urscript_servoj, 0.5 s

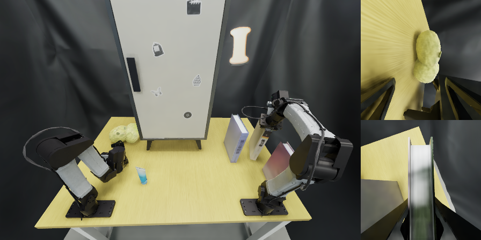R joints -14 80 80 -61 3 5, 323 -486 223, 46 -16 -88, -33 -94 -1, 32. L joints -31 93 8 61 -43 -107, 311 351 58, 92 26 -30, 29 7 95, 98. Camera -250 -5 723, 79 -1 -61, -1 -100 0
servoj([-0.2398, 1.3926, 1.3926, -1.0695, 0.0459, 0.0939]) # right
rq_move(171) # right
servoj([-0.5329, 1.6268, 0.1373, 1.0630, -0.7582, -1.8641]) # left
rq_move(1) # left

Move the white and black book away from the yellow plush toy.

servoj([-0.2437, 1.3782, 1.3741, -1.0597, 0.0422, 0.0865]) # right
rq_move(255) # right
servoj([-0.5344, 1.6268, 0.1373, 1.0629, -0.7626, -1.8649]) # left
